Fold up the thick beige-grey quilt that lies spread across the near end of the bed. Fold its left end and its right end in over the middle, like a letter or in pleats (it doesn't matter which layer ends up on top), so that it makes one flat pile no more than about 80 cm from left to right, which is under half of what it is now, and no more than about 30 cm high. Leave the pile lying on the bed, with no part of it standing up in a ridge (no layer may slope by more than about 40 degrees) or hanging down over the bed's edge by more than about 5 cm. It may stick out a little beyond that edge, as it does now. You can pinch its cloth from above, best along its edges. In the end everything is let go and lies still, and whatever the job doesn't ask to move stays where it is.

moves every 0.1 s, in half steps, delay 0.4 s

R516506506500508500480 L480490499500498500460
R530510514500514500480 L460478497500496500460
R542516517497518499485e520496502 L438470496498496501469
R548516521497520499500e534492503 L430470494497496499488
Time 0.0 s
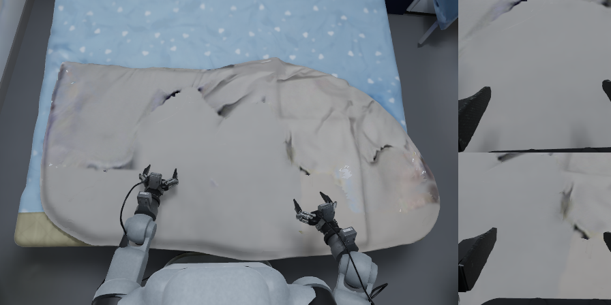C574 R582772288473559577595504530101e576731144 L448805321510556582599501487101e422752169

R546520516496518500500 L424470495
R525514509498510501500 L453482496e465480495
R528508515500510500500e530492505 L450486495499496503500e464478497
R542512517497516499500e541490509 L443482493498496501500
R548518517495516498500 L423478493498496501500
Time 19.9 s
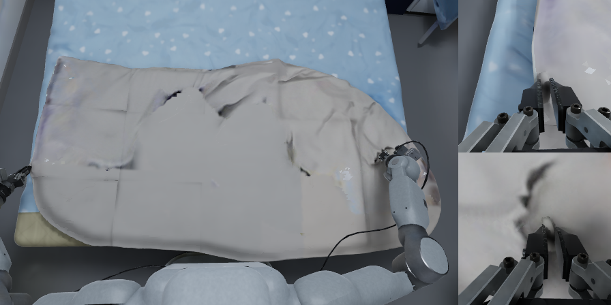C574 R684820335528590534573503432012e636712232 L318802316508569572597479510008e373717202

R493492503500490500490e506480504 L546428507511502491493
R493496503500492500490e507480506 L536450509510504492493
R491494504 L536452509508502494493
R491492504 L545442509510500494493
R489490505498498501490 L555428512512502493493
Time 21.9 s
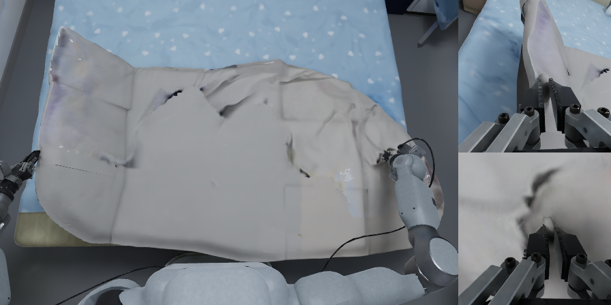C574 R684814333528591531578497437011e639703231 L353756319513551585594465507007e378707171

R481472521e504480505 L578464506503504503494
R479478524 L556474505
R478478524505496502490 L554474506503502501494
R478472524503496503490 L560478503503500503500e499478492
R500500500500500500490 L500500500500500500500
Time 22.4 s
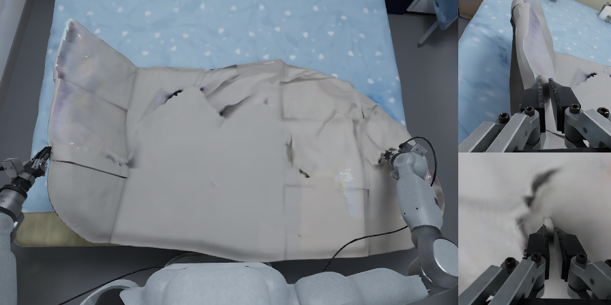C574 R684810332529591530578495437011e640701230 L366748320512549586594466506007e379704167

R500500500 L500500500500500500500
L494496500
R499490507 L518490501
R499492507
R499492507 Le504514500
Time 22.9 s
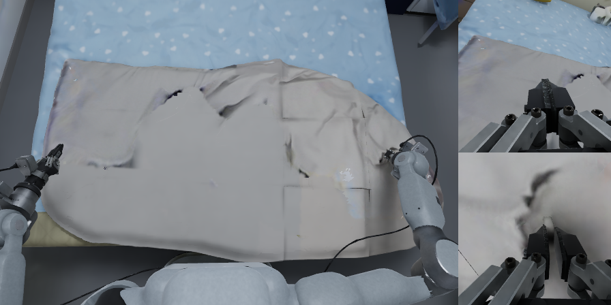C574 R683808332530591529578494438011e640699230 L375744321513548587594467505000e380701165

R499492507 Le504514500
R499492507
R499492507
R500494506
R500494506
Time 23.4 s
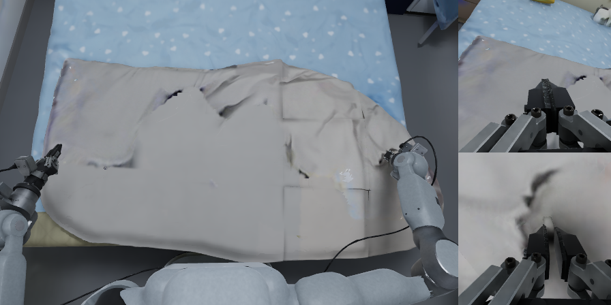C574 R683809331530591529578494437011e640699230 L376743321512548587594467505000e380702165

R500496506
R500496506
R500496506
R500496506
R500504506 L475518497496500502540
R502512506503498501490 L451536497495500504540
R502518504 L433546495493500505540
R502516499 L455532495495500504532e484470513
R500520496502500499490 L453532496493498505519e484468513
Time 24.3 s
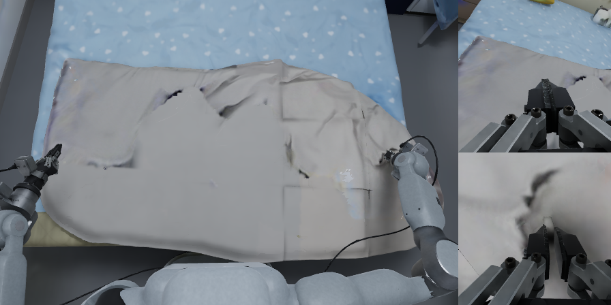C574 R683808331530591529578494438011e640699230 L375743321512548587594467505004e380703165

R500522496 L449542493493500505510
R502526495503498501490 L436548492494500507500
R500520496 L456538492493500505500
R501520493 L457536496493498505500
R502524495500500500491 L453542496493500505500
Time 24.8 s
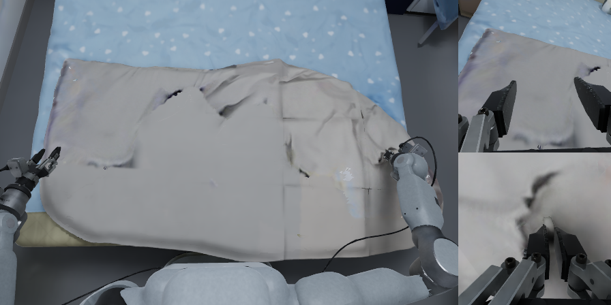C574 R684811333529590532579496438011e640700231 L364752320511552585595471505057e377698168

R502528495503500501491 L442554491492500506500
R501520493 L456538494495500504500
R502522490 L460540493495500504500
R503526492500500500491e498500510 L454548493493500505500
R506528493502498499491e498502510 L447556492492500506500
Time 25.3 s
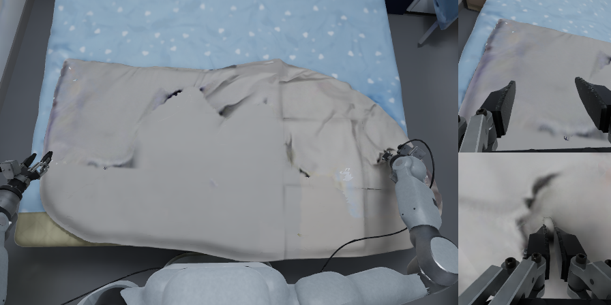C574 R684814334528590534579499439011e639702231 L352762319509557582597475506058e374695173

R506518493 L461538495493500505500
R508508492 L463540494493498505500
R507506491 L460550497494500507500
R507506491 L454562493492500506500
R507506491 L466542492495500504500
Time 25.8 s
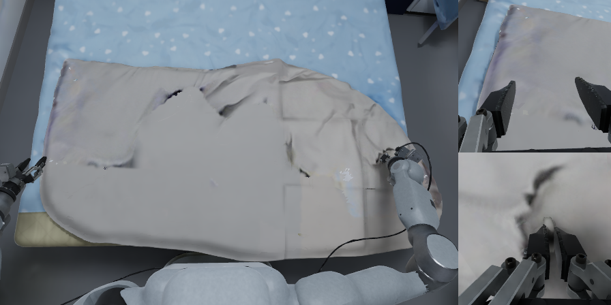C574 R684818334527589537580501440011e639702233 L342774317508561579598479507058e370693181

R507506491 L466542490493500505500
R507506491 L464554491493500505500
R507506491 L458564492492502508500
R507506491 L469550487492502506500
R507506491 L466546481489502509500e497440623
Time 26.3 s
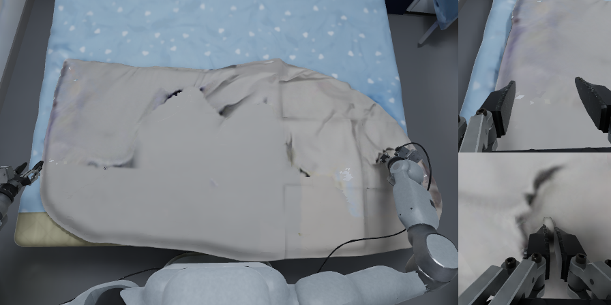C574 R684819334527589537580501440010e639702233 L333785316505565576598484507058e367689191

R507506491 L480536489493500505500e503460602
R507506491 L480560482488504507500
R507506491 L472568479490502506500
R507506491 L478554488492502508500
R507506491 L483544490493502505500
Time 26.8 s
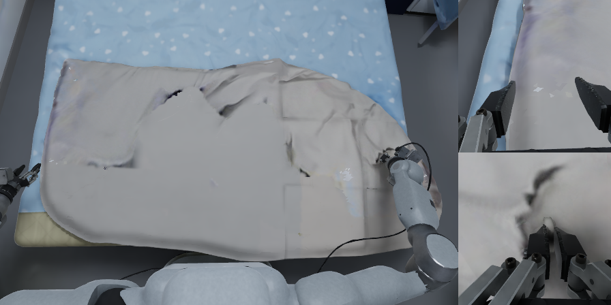C574 R684819334527589537580501440010e639702233 L326795316503567574599487508058e365679213

R507506491 L484538494495500504500
R507506491e500492506 L487534499495502504500
R507506491e500492506 L490528498
R507506491 L489522500497500503500
R507506491 L491518499
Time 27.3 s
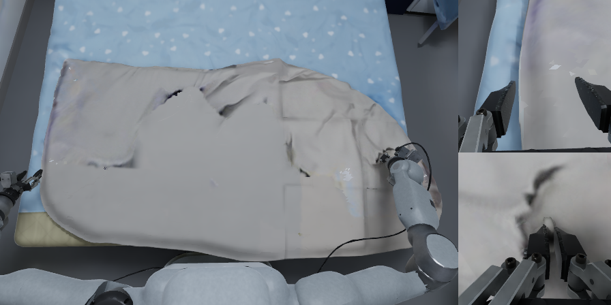C574 R684819334527589537580501440010e639702233 L321807313501572570599491508058e367681231

R507506491 L494514502
R507506491 L496512502499502503500e509512527
R507506491 L497512503e510512528
R507506491 L498514501
R507506491 L495514498
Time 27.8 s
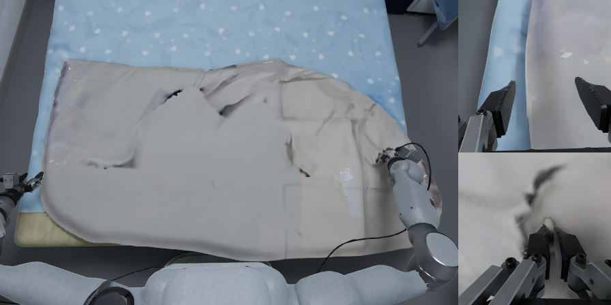C574 R684819334527589537580501440010e639701233 L319813312500574567599493508058e368686236

R507506491 L496508500
R507506491 L500500504
R507506491 L500498506
R507506491 L502498506
R507506491
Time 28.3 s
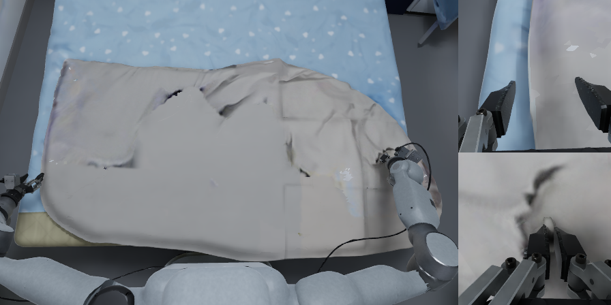C574 R684819334527589537580501440010e639701233 L318816311499574567600494507058e370689240

R507506491
R507506491
R507506491
R507506491 L499496503e500496500
R507506491 L490484502499500503500e498488494
R507506491 L477468501e492478486
R507506491 L462450498500500504500e490472476
R507506491 L453438496500500506500e488468466
R507506491 L445428492502498506500e486464456
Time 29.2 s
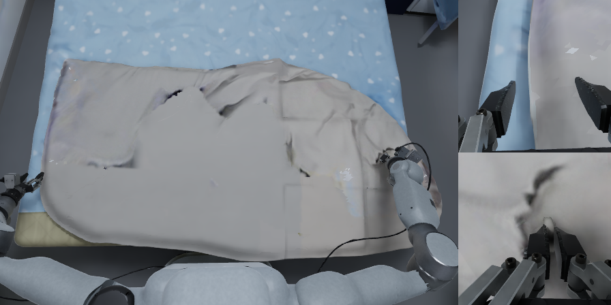C574 R684819334527589537580501440010e639701233 L318815312499574567600495507058e370689240

R507506491 L441424483502496506500e485466448
R507506491 L437426474500496506500e486468439
R507506491 L441432466500496504500e487476432
R507506491 L444440458500494504500e488486425
R507506491 L450454452501492502500e491496421
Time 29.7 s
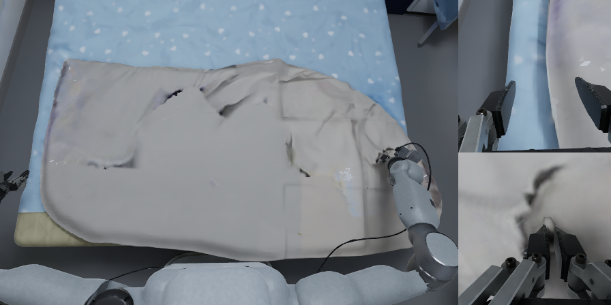C574 R684819334527589537580501440010e639701233 L308802311497575566600499506058e367682232

R507506491 L461472449502490499500e495512420
R507506491 L473492451499490498500e498526423
R507506491 L489512459498492494500e501542430
R507506491 L504522472501494493500e506554441
R507506491 L516538487501494491500e509566453
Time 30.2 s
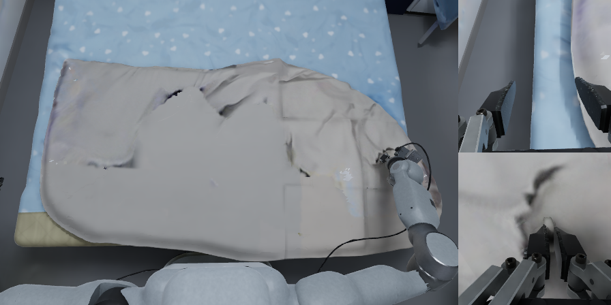C574 R684819334527589537580501440010e639701233 L295789299491576564599503510058e365679215

R507506491 L529552497500494489500e513576464
R507506491 L540556518500498489500e515578479
R507506491 L549558536501500491500e517580493
R507506491 L556552551501502491500e518578506
R507506491 L562548561501502491500e519572514
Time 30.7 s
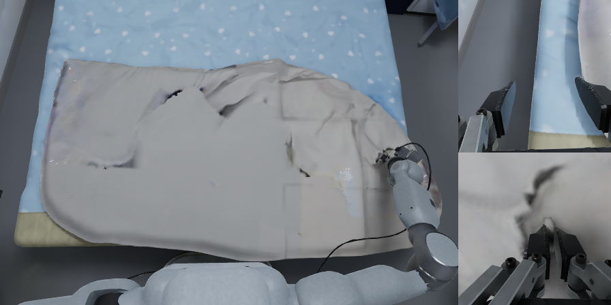C574 R684819334527589537580501440010e639701233 L295796289491579560599500515058e366690200

R507506491 L561538568503504492500e518566523
R507506491 L559532569501504493500e518556527
R507506491 L552524563500504494500e517548530
R507506491 L543516556e513536527
R507506491 L531510543503502497500e511526521
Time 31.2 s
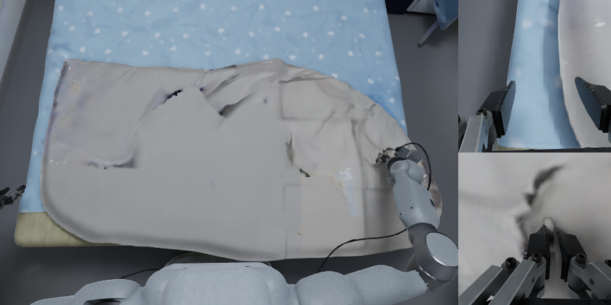C574 R684819334527589537580501440010e639701233 L307811298498581559599493513058e370709199

R507506491 L521508526e506516515
R507506491 L508504510e503506507
R507506491 L502504499
R507506491 L503504497
R507506491 L503506497
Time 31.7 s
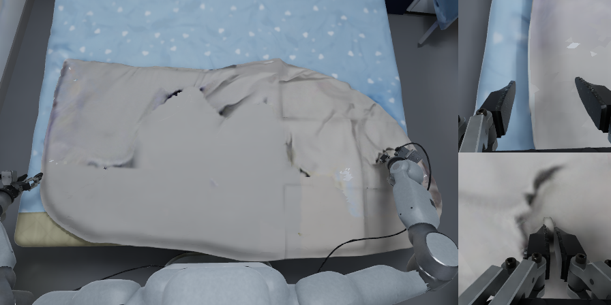C574 R684819334527589537580501440010e639701233 L318815311502581559599490510058e373719205

R507506491 L501504497
R507506491
R507506491
R507506491
R507506491
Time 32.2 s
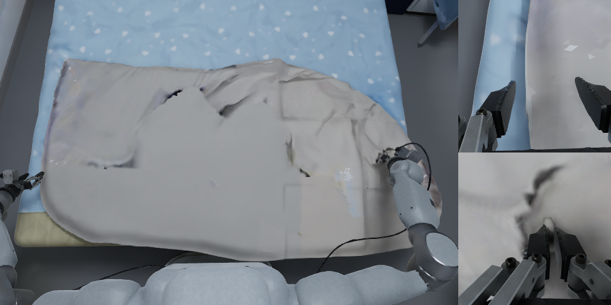C574 R684819334527589537580501440010e639701233 L318816312502581559599490510058e374719205

R507506491 L502506506498502501500
R507506491 L503514512
R507506491 L502516514
R507506491 L501518513
R507506491 L498514512
R507506491 L500512511
R507506491 L499510509
R507506491 L499510509
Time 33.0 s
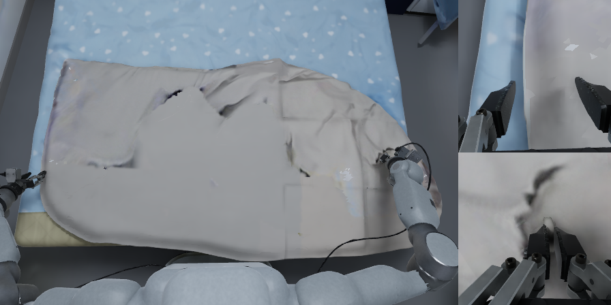C574 R684819334527589537580501440010e639701233 L319819314503581558599490509058e374721208

R507506491 L500512506
R507506491 L502512504
R507506491 L503512501
R507506491 L504510498
R507506491 L501512497500502500492
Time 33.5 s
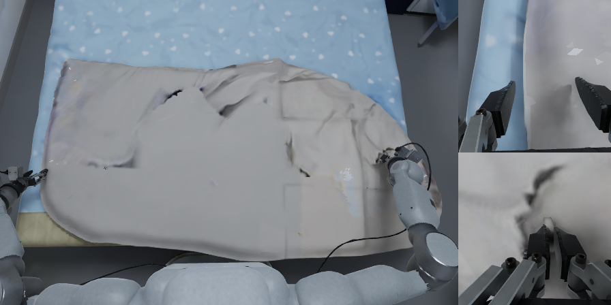C574 R684819334527589537580501440010e639701233 L319821316503581559599490509059e376723212

R507506491 L497516497500502500492
R507506491 L491522495497498499485
R507506491 L488526492496498502488
R507506491 L486528488496498502483
R507506491 L485532485496498502488
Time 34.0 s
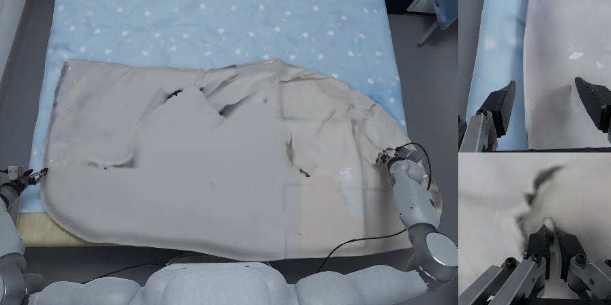C574 R684819334527589537580501440010e639701233 L318821318503580560599490508056e376724214

R507506491 L482534483494498502484
R507506491 L481536480494496502488
R507506491 L478534479494496502485
R509506490 L490526487496498500491
R507506491 L500518496497500499495
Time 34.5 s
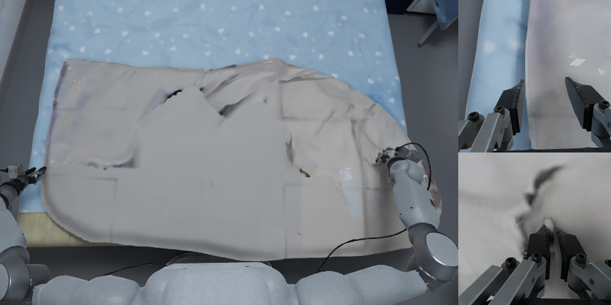C574 R684819334527589537580501440010e639701233 L317823319505579561599489507038e378726220

R507506491 L501516497497500499495
R507506491 L498518496
R507506491 L500518496499500498480
R506506489 L500518496500498500481
R508506488 L495514493496498502489
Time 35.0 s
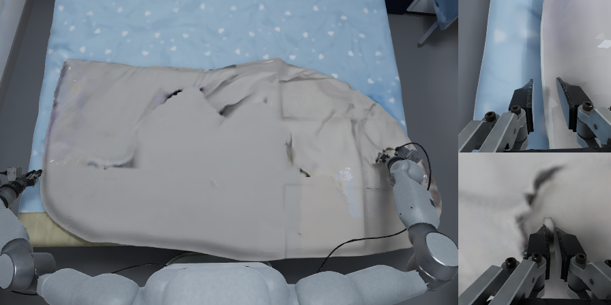C574 R684819334527589537580501440010e639701234 L313828317502580559599491509022e379726228

R508506488 L492510492496498502493
R508506488 L492508492497498503493e501502497
R508506488 L492506490499498503493e499504487
R508506488 L494504490
R508506488 L494504490
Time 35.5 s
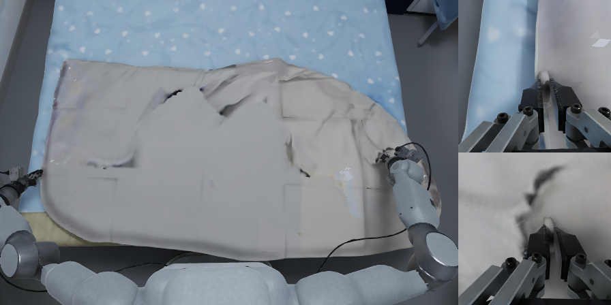C574 R684819334527589537580501440010e639701234 L314830318505580559599489508009e381726234

R508506488 L500500500500500500493
R508506488
R508506488 L499500498
R508506488 L501500497
R508506488 L502500495
